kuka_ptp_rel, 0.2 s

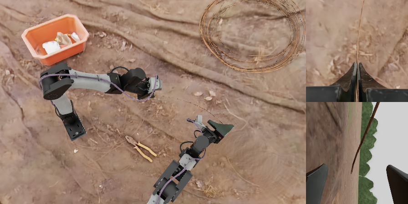R joints 21 153 91 58 8 -90, 639 -128 165, 97 23 -5, 5 2 100, 87. L joints -13 94 51 4 11 9, 408 187 203, 70 -36 -62, -46 -89 0, 2. Camera 161 -242 1381, 18 32 -93, 87 -50 0

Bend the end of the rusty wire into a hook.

R: PTP_REL {A1 -0.04, A2 0.37, A3 0.84, A4 -0.47, A5 -0.04, A6 0.00}
L: GRIP(0.2)
